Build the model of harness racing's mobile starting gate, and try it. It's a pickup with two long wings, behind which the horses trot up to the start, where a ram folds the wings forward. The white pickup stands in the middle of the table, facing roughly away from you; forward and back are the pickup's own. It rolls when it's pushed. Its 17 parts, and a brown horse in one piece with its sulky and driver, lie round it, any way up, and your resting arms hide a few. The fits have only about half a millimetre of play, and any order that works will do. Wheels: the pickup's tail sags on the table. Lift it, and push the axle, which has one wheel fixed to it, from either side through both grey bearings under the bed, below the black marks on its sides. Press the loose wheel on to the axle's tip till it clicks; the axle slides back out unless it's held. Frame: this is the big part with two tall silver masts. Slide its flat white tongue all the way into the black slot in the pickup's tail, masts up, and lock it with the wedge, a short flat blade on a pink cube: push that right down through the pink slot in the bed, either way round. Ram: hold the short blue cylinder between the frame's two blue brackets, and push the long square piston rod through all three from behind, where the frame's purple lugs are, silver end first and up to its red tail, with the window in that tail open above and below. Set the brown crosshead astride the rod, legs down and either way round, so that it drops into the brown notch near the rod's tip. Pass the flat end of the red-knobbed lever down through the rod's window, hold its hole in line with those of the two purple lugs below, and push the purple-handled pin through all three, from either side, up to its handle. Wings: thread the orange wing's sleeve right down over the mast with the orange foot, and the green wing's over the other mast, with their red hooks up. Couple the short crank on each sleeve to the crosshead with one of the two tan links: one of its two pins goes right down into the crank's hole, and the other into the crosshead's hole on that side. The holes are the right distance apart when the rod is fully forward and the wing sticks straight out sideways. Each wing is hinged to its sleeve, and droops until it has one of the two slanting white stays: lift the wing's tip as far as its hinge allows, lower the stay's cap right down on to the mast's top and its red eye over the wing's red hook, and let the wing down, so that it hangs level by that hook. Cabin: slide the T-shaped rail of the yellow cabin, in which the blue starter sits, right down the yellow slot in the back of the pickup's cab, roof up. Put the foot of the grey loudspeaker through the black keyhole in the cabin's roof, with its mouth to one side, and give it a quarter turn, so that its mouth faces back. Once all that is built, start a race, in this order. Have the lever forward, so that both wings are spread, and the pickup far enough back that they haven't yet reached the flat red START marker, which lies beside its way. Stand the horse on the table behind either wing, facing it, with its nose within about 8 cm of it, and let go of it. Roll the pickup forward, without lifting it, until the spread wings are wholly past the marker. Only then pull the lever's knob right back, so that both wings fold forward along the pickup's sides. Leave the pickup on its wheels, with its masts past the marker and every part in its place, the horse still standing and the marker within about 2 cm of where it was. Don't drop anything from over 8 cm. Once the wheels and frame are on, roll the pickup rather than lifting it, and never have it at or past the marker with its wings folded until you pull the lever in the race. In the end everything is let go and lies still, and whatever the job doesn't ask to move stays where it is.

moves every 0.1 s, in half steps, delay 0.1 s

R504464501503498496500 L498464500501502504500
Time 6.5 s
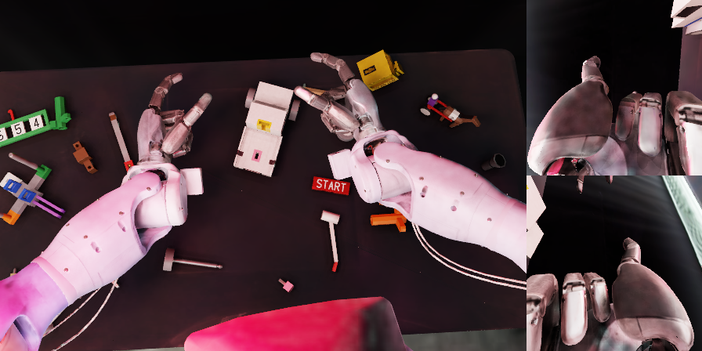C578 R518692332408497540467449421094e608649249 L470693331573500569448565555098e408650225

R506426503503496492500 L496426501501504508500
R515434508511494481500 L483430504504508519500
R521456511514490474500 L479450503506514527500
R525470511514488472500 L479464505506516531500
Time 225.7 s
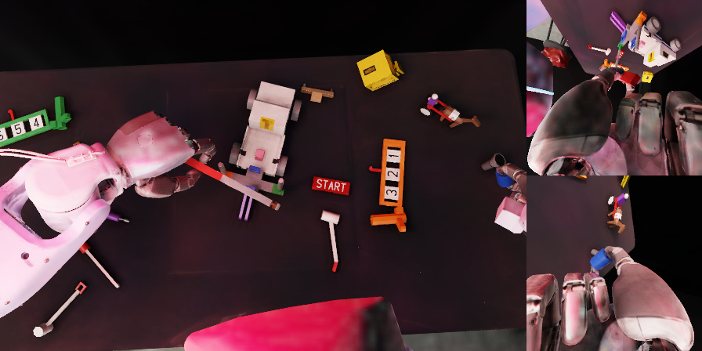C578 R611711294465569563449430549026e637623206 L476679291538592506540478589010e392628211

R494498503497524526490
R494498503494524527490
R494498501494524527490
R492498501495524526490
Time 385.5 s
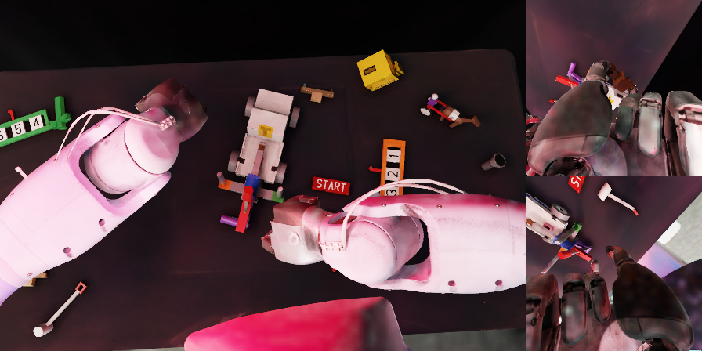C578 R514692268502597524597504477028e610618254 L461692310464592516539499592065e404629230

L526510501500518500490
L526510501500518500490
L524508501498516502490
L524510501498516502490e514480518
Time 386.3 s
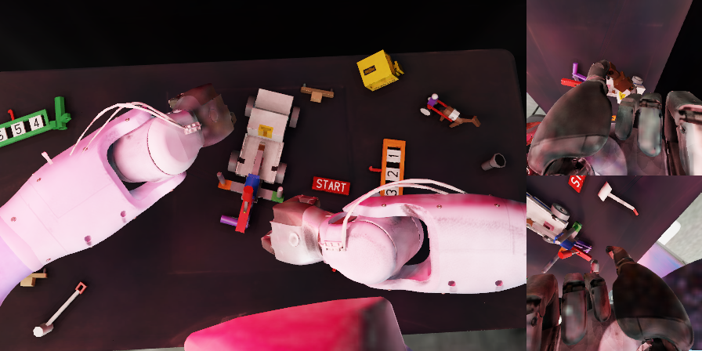C578 R514692268501597524597504477028e610618254 L471696311468592524562501579065e409624236

L524510501500520500490e518478517
L526510501500520500490e520472519
L524508503500520502490
L526510501498522502490
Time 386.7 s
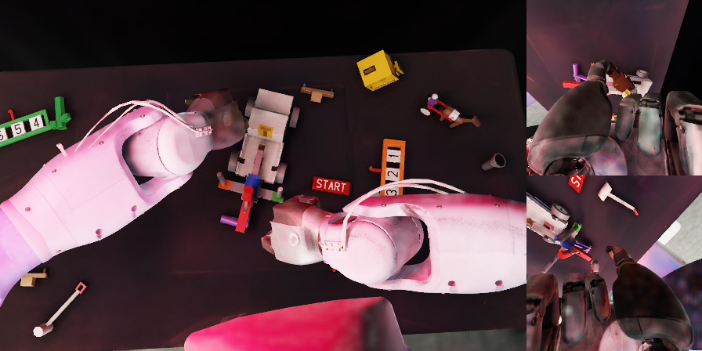C578 R514692268501597524597504477028e610618254 L476698311472592528572501569065e412621240

L526510501498522500490
L524510501500522500490e524476519
L524510501500524502490e528470520
L526506503500526502490
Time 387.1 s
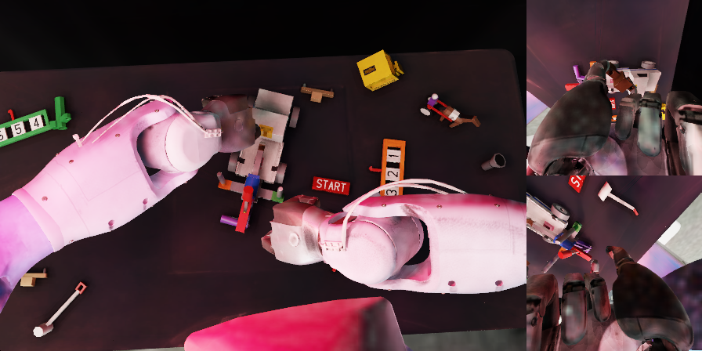C578 R514692268501597524597504477028e610618254 L481701311476592531583503556065e416619243

L524510501498526502490
L524512501498526502490
L526512499500528502490e540472521
L526510499500530502490e543464522
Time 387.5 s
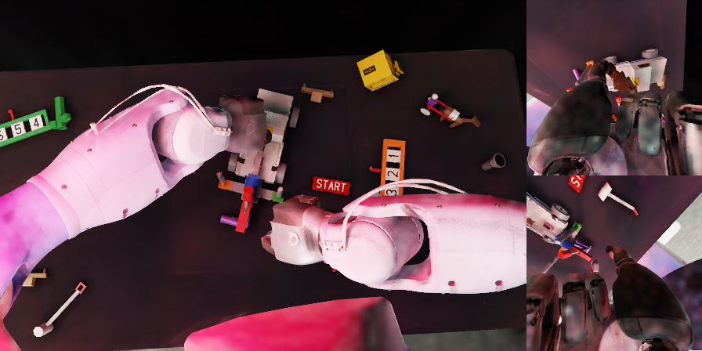C578 R514692268501597524597504477028e610618254 L486703311481592534592504538065e422617247

L524506503500532502490
L522510499498532502490
L514508500498518500490e533482512
L514506500498518500490e539476513
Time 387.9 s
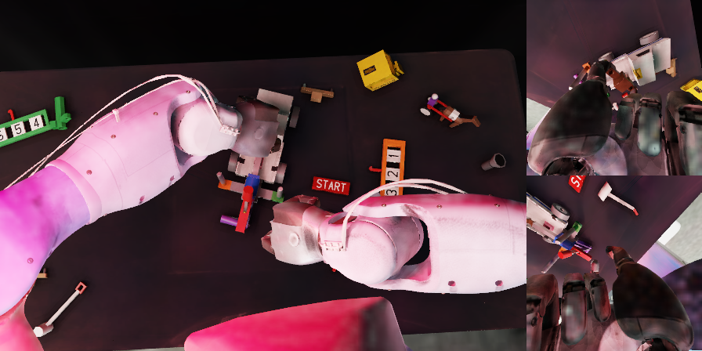C578 R514692268501597524597504477028e610618254 L490705312488592537598505518065e429614250

L518504502500524502490
L516508498500522502490
L514508500500520502490
L512508500500520502490e541486512
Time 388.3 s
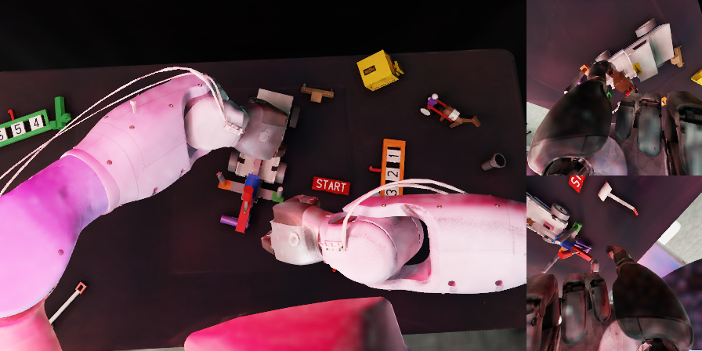C578 R514692268501597524597504477028e610618254 L493706312493592538600506502065e436612253

L512508500498520500490e547480510
L512502502500518500490
L508506499500512502490
L504510501500508502490
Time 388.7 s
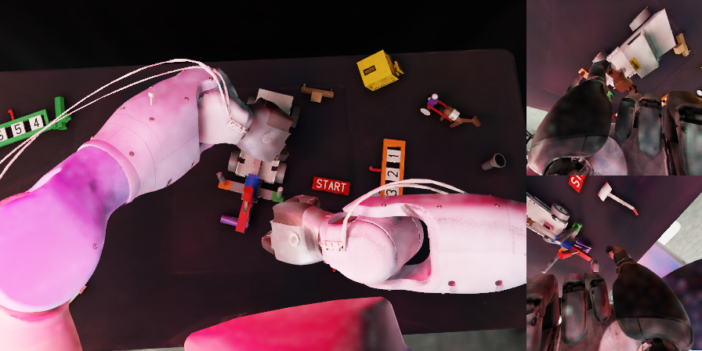C578 R514692268501597524597504477028e610618254 L496708312498593538599507489065e443610254

L504510501500508500490e526494505
L504508499500506500490e528490504
L506504501500506500490
L504506501
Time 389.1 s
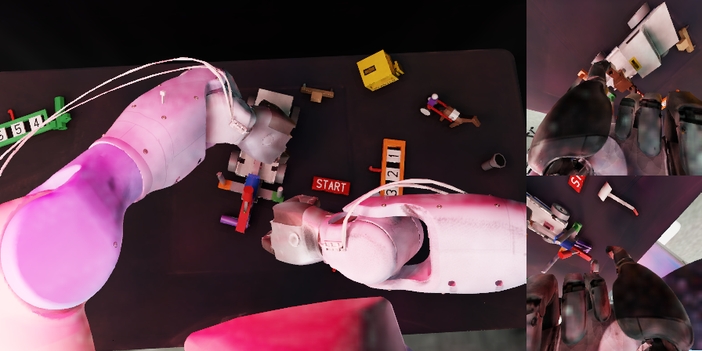C578 R514692268501597524597504477028e610618254 L496710312499593537598507484065e446610255

L502504498500504500490
L502504500
L502506500
L500508500500502500490
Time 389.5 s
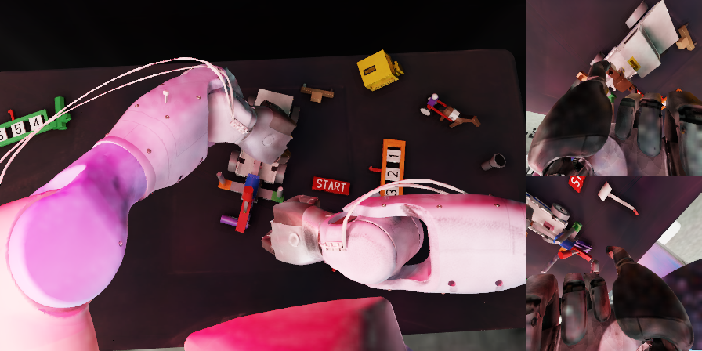C578 R514692268501597524597504477028e610618254 L497711312500593538598507482065e447611256

L500508500
L502508500500502500490e512502502
L502506500500504500490e514502502
L504504501
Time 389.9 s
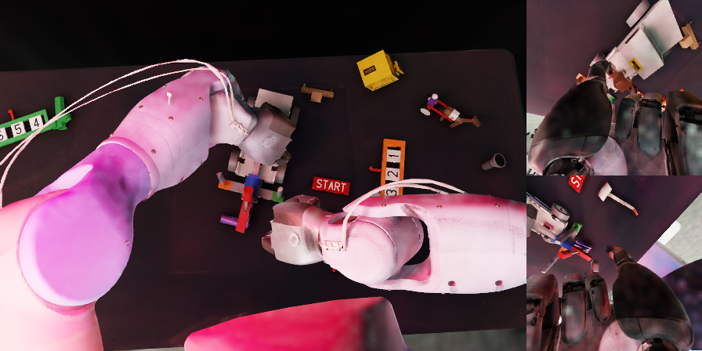C578 R514692268501597524597504477028e610618254 L497712312501593537598507480065e449612256

L502506500
L500504500
hold
hold
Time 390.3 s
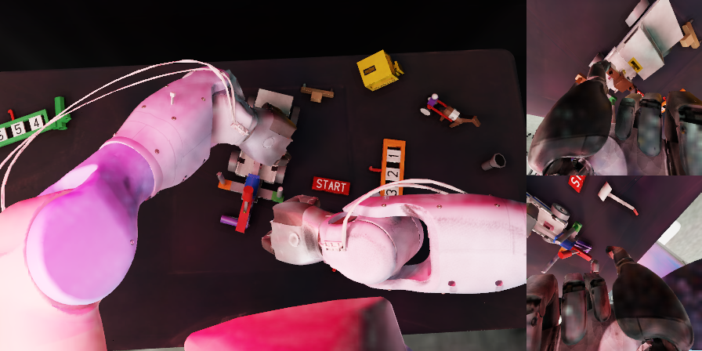C578 R514692268501597524597504477028e610618254 L497713312501593537598507480065e449612256

hold
L500502500
L500506500
L500504500
L500504500
L500506502
L500506500
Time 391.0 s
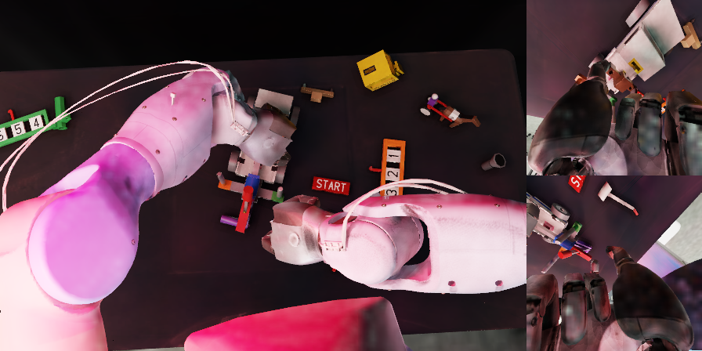C578 R514692268501597524597504477028e610618254 L497714313501593537598507480065e450613256

L500504500
L500504500
L500504500
L500504500
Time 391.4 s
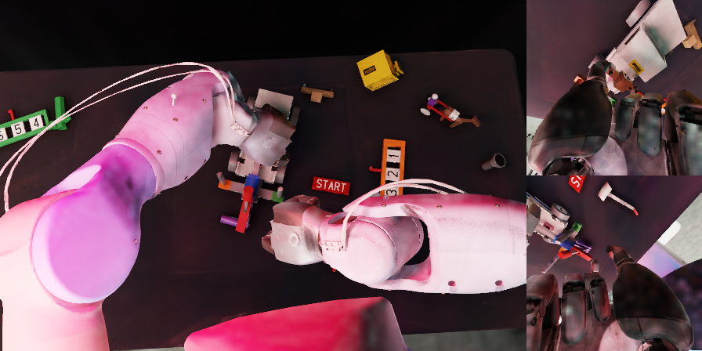C578 R514692268501597524597504477028e610618254 L497715313501593537598507480065e450614256

L500504500
L500506500
L500506500
L500504500
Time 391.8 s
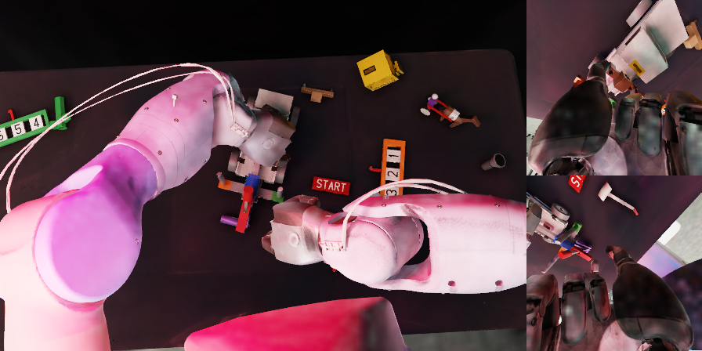C578 R514692268501597524597504477028e610618254 L497716313501593537598507480065e450615256

L500504500
L500504500
L500506500
L500506500
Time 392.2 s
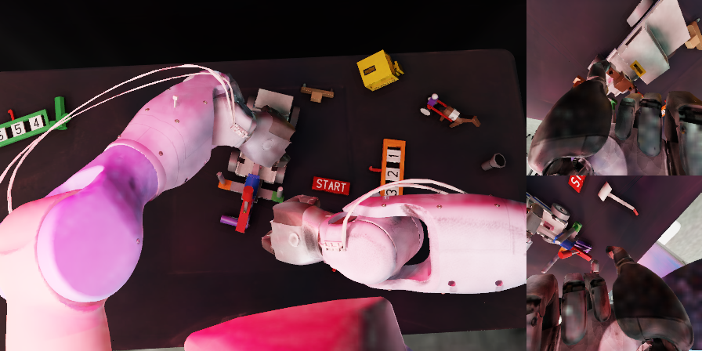C578 R514692268501597524597504477028e610618254 L497717313501593537598507480065e450615256

L500506500
L498506500
L498508500
L500500500
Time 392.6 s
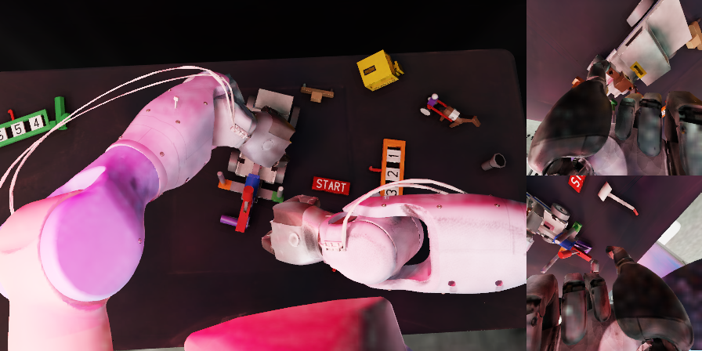C578 R514692268501597524597504477028e610618254 L497718313502593538598507480065e450616256

L500500500
hold
hold
L498504500
L498506500
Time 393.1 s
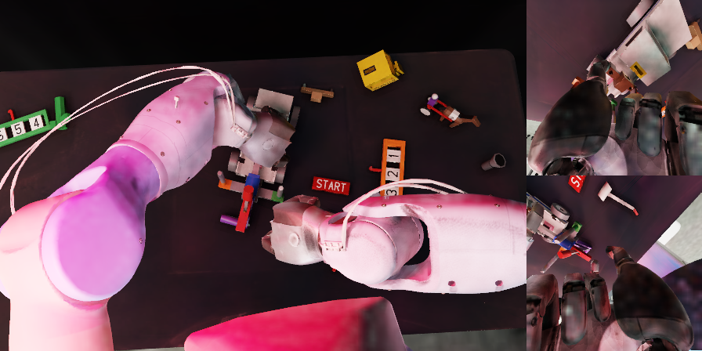C578 R514692268501597524597504477028e610618254 L497718313501593538598507480065e451616256

L498508498
L500500500
hold
hold
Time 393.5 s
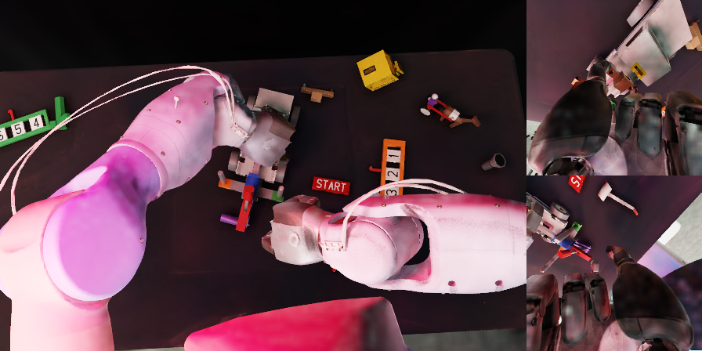C578 R514692268501597524597504477028e610618254 L497718313502593538598507480065e451617256

hold
hold
L498500498499500494490
L499498496495502489490
L498500498497502494490
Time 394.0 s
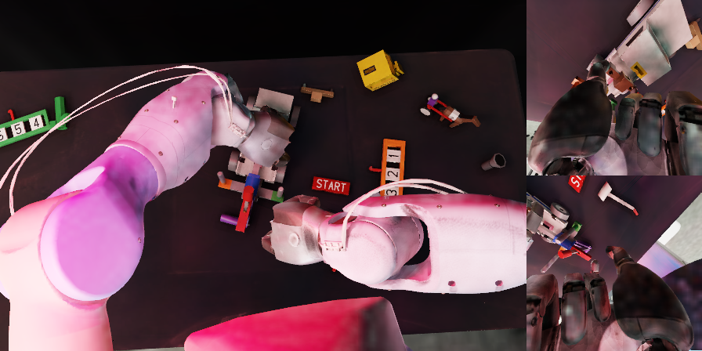C578 R514692268501597524597504477028e610618254 L497718313504593537598504479065e450617256

hold
hold
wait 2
L500502500
L500504500
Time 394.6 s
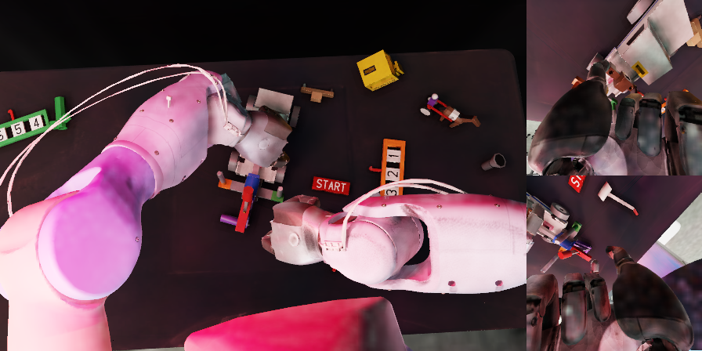C578 R514692268501597524597504477028e610618254 L497718313506593536598502479065e449618256

L500506502
L500508502
L500508500
L500508498
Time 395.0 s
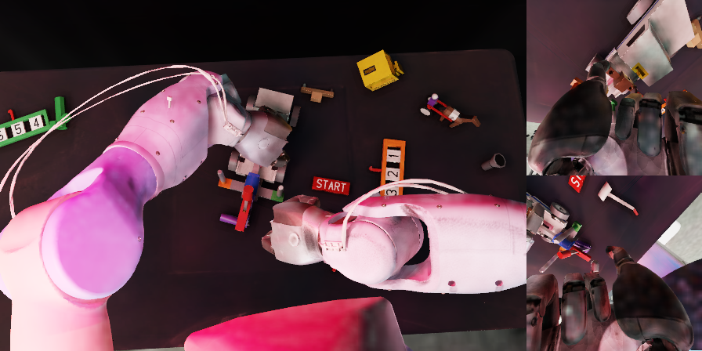C578 R514692268501597524597504477028e610618254 L497719313506593536598502479065e450619256

L498506498
L498506498
L498506500
L498506500
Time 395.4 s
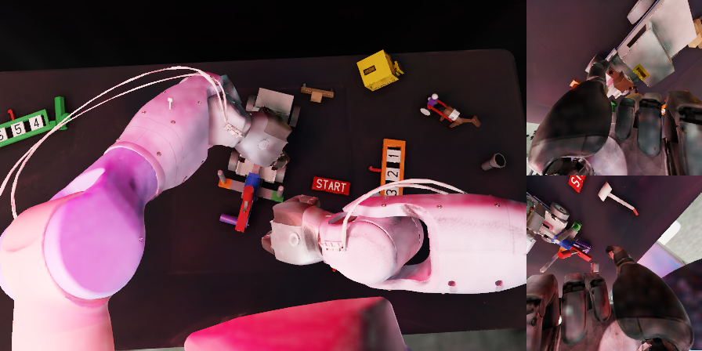C578 R514692268501597524597504477028e610618254 L497720313506593536598502479065e450620256

L500500500
hold
hold
hold
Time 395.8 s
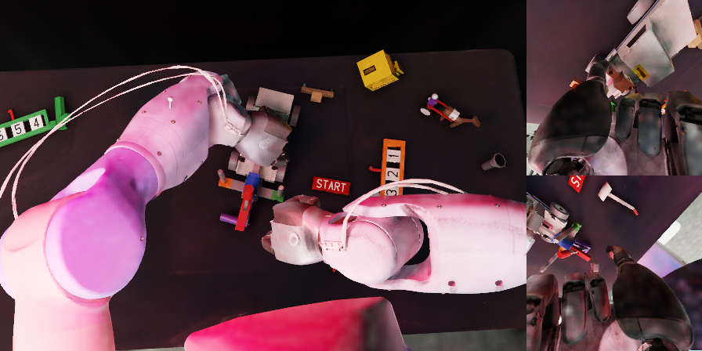C578 R514692268501597524597504477028e610618254 L497720313506593536598502479065e450620256

hold
L500500500499500496490
L500500498495500493490
hold
hold
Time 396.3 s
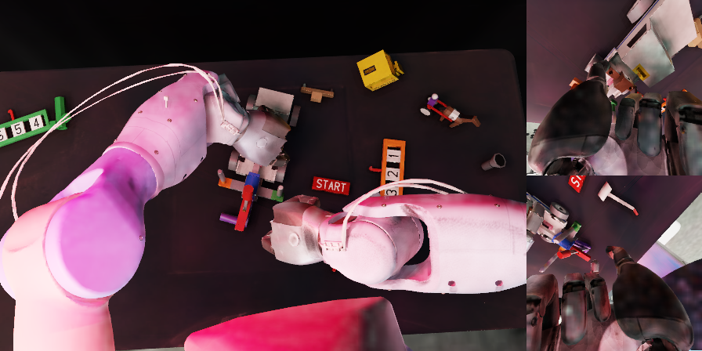C578 R514692268501597524597504477028e610618254 L497720313508594534598499479065e450621256

hold
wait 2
L500502500
L498502498
hold
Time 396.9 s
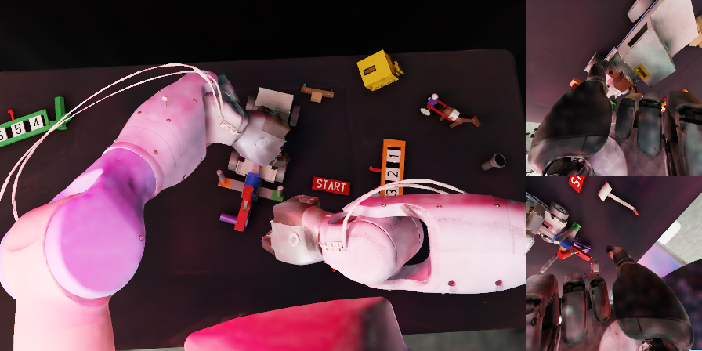C578 R514692268501597524597504477028e610618254 L497720313509594534598498479065e449621256

L500502500
L500504500
L500504500
L500504500
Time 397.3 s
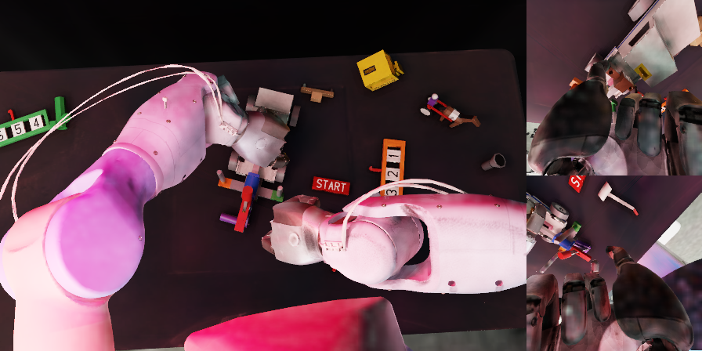C578 R514692268501597524597504477028e610618254 L497720313509594534598498479065e449621256

L500504500
L500504500
L500500500
hold
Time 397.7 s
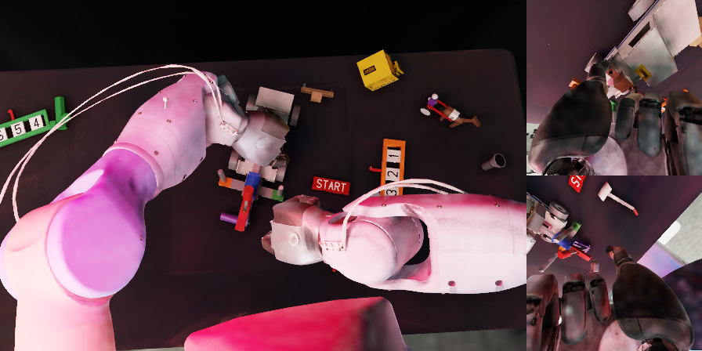C578 R514692268501597524597504477028e610618254 L497721313509594534598498479065e450622256

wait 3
L500500502
L501500504
L501500504
hold
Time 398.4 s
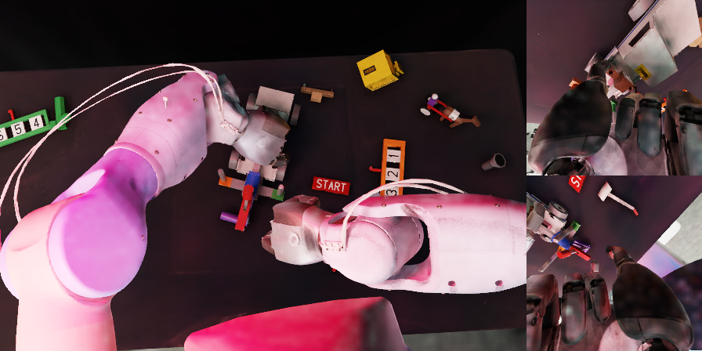C578 R514692268501597524597504477028e610618254 L497721313509594534598498479065e450622256

hold
hold
hold
hold
L500500502500500500514
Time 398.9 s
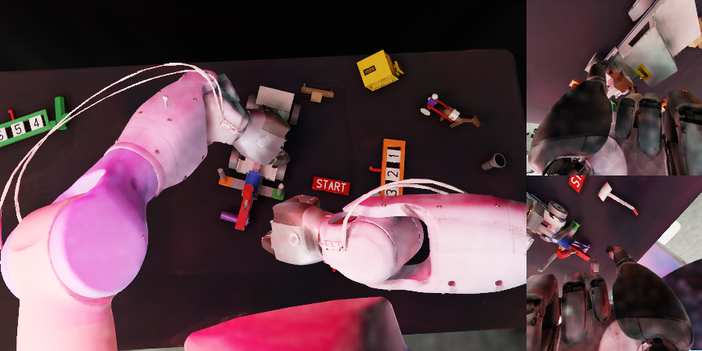C578 R514692268501597524597504477028e610618254 L497720313509594534598498479065e450622256

L500500502500500500512
L500500500500500500512
hold
hold
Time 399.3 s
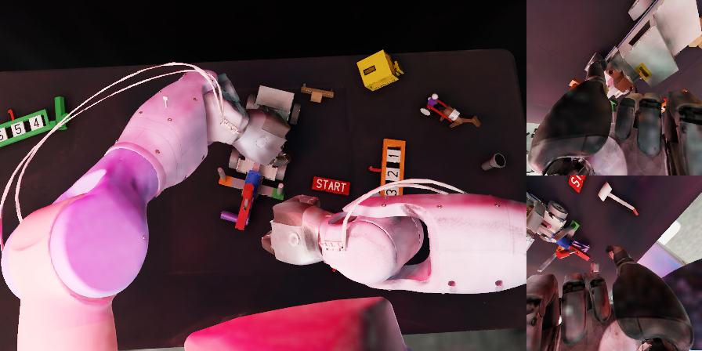C578 R514692268501597524597504477028e610618254 L497721313509594534598498478072e450622256

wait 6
R502502500500502500500 L499490496
R506504503500504500500 L497478492
R508506501500506500500 L495474491
R508506501498506502500 L495474489
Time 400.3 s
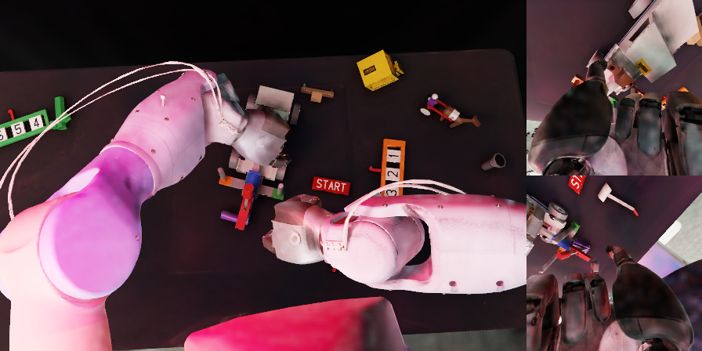C578 R514693269502597524597505475028e611618254 L497718312509594534598498478072e448619256

R508506501498506502500 L495474489
R508504501500506500500 L497474492
R506504501 L497480494
R506504501498506500500 L495482491
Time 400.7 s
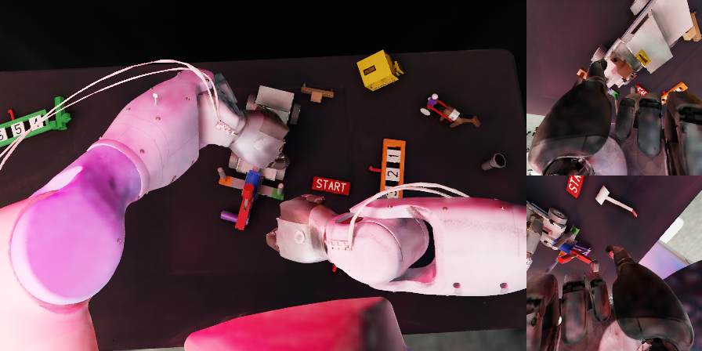C578 R516694269502597524596505472028e612619252 L496712310509594534598498478072e446613255

R506504503498506502500 L494478487
R508504503500506502500 L492476487
R508506501500506500500 L492478487
R508506501498506500500 L492478487
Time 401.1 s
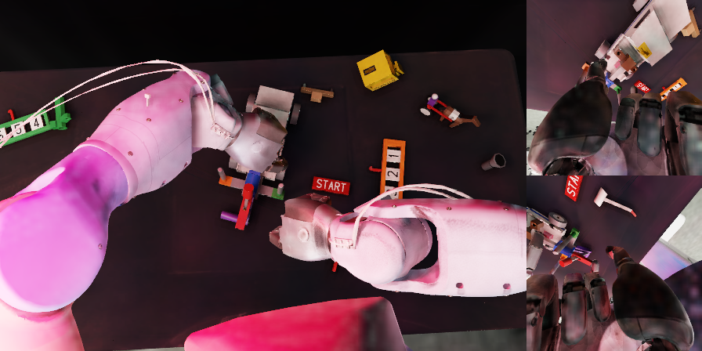C578 R517694269502597523594505468028e613620251 L495708307509594534598498478072e443608254

R508504501498506502500 L492476487
R506504503 L493482491
R504504501500504500500 L493484489
R506504501500506500500 L492480485
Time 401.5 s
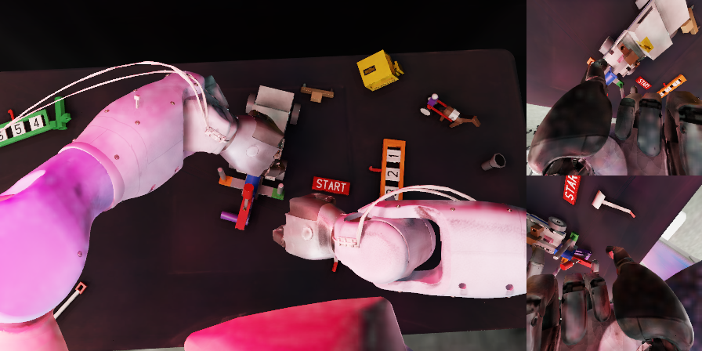C578 R519695269503598522593506464028e614620250 L493704304509594534598498478072e440603252

R508506501498506500500 L492478487e497468490
R508506501498506500500 L492478487e501468490
R508506503500506502500 L494476485
R508504501500506502500 L492478485
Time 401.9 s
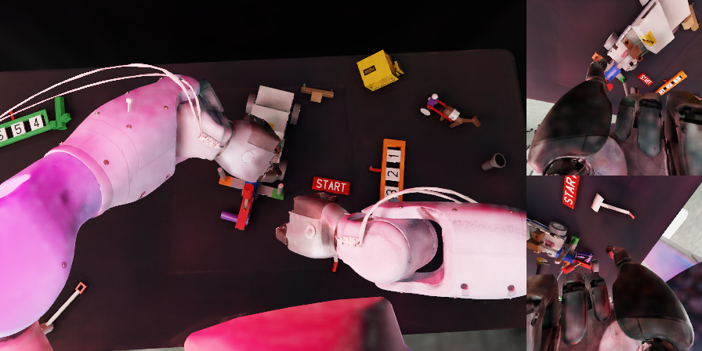C578 R520696270503598521592506460028e615621250 L492699301509594534598499478072e439597250

R506504501 L493484489
R506504501498504500500 L491482489
R508504503498506500500 L492480487
R508504503498508500500 L492478487
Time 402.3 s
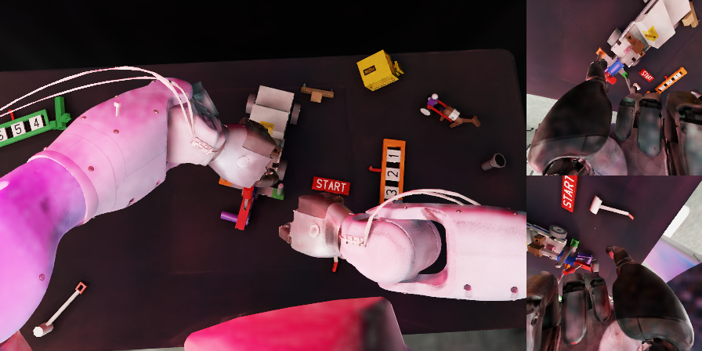C578 R522697270503598520590506458028e617621249 L490695298509594534598498478072e437593248

R508506501500506502500 L492478485e500472486
R508506501500506502500 L490478485e500470486
R508504501498506500500 L492478485
R506504501 L493482489
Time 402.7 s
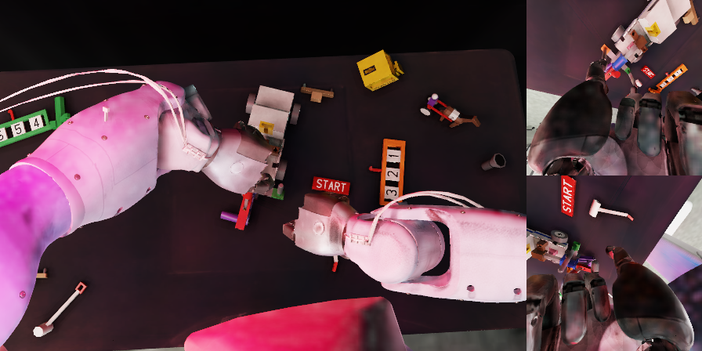C578 R523698270504598519588506453028e618622247 L488690295509594534598499478072e436588245

R512508504500510502500 L499492496
R521512507497516504500
R524514505496518501506
R524514505498518502506
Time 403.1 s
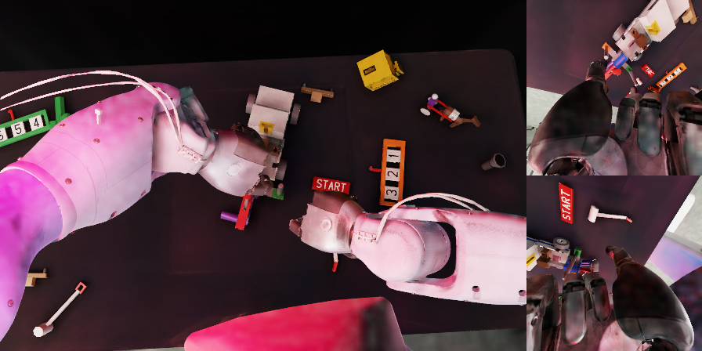C578 R527700271504598518584506446029e620623245 L488689294509594534598498479072e435586244

R524514505498518502506
R524514505496518503500
R524516505496518503500
R524516505498518502500
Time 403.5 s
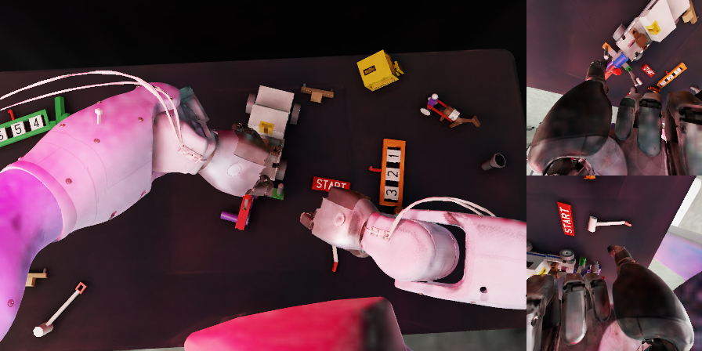C578 R532703272504599515576506435035e623625241 L488689294509594534598498479072e435586244

R524514505498518502500 Le508494499
R524514505496518503500 Le510494499
R524514505496518503500
R524514505498518502500
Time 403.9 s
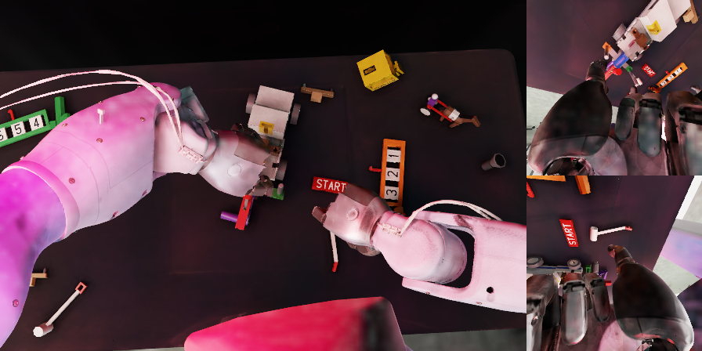C578 R537706273504599512567506426035e625626238 L488689294509594534598498479072e436586244

R524514505498518502500
R524514505496518501500
R524516505496518501500
R524516505497518504500
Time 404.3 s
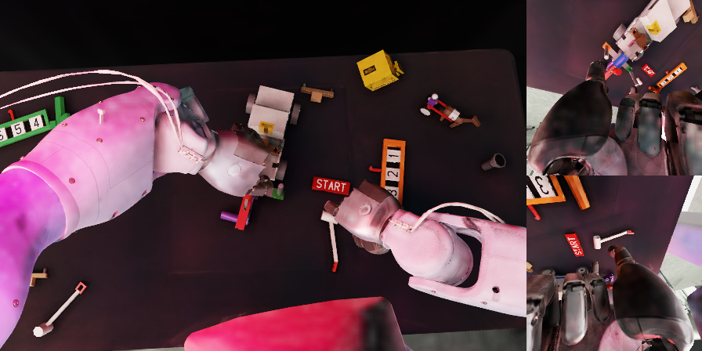C578 R542709274504600509556505417035e627627235 L488689294509594534598498479072e436586244

R524514505497518504500
R524514505496518501500
R524514505496518501500
R524514505498518502500
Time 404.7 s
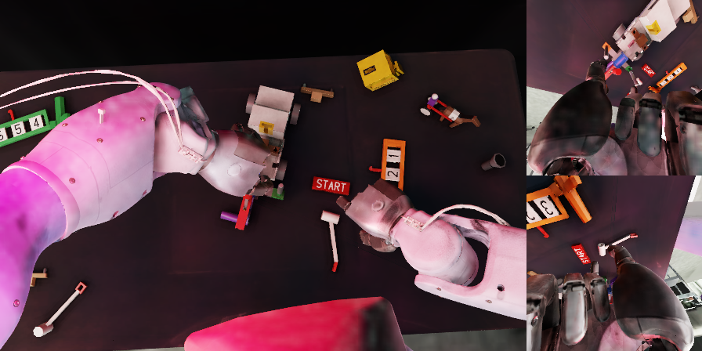C578 R547712275503600506545504411035e628628232 L488689294509594534598498479072e436586244

R524514505498518502500
R522514505498518502500
R514510504498510502500
R514508502498508502500e506510489
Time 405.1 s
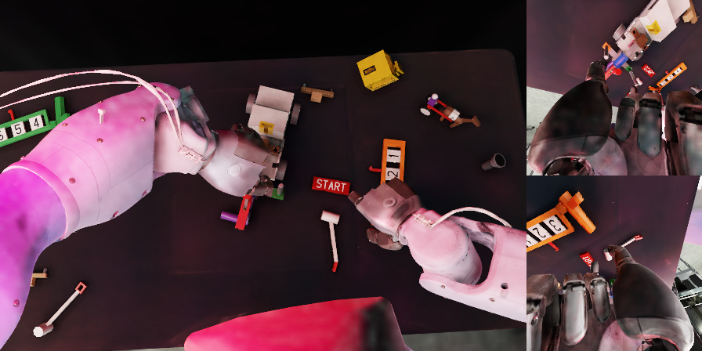C578 R551715276502600504533503406035e629628230 L488689294509594534598498479072e436586244

R516510502498512502500e506510487
R516510504498512502500
R514510504498510502500
R514510504498510500500
